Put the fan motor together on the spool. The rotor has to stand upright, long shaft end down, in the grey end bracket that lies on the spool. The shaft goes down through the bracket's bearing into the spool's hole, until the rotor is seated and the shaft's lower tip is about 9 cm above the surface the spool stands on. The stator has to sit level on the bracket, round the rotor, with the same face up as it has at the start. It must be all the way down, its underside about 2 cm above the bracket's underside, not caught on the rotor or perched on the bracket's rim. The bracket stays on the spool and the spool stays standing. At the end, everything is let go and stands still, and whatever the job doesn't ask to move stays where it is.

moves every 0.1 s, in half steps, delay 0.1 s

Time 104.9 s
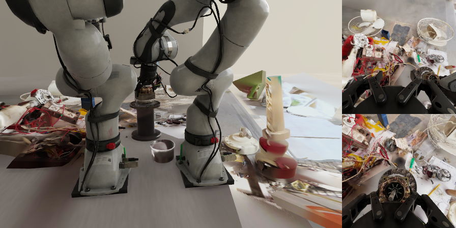C516 R468555521480593532585500553080e547450413 L414509519495587549599496517089e451470372

R497506502
R498506501
R498506501
R500506500
R500506500
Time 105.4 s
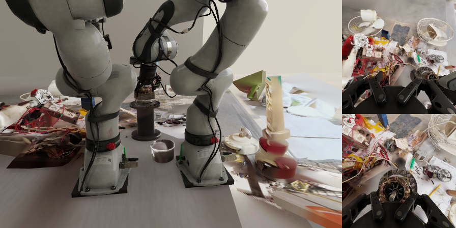C516 R467555521480593532585500553080e547449414 L414509519495587549599496517089e451470372

R502506499
R502506499
R502506499
R502506499
R502506499
R502506499500500500514
R502506499500500500509
R502506499500500500509
R503506498499500498507
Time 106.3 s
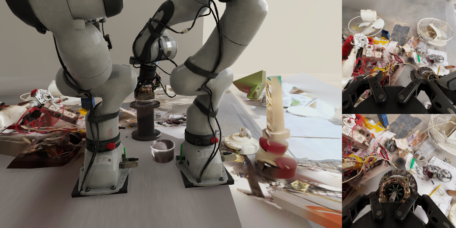C516 R467555522479592533585500553089e546449415 L414509519495587549599496517089e451470372

R507508496
R510506497
R510502497
R510500497
R508500498
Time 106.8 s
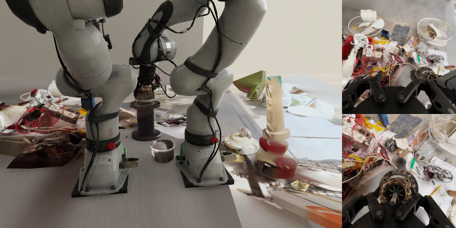C516 R466556522480593532585500553089e546448415 L414509519495587549599496517089e451470372

R508500498
R507498496
R508486493
R508474491
R509460488
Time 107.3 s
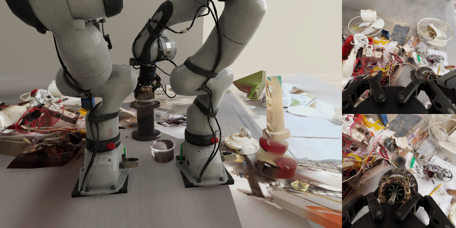C516 R467556521481593531585500553089e546449415 L414509519495587549599496517089e451470372

R512448484
R513436483
R514430480
R514416480
R516404479
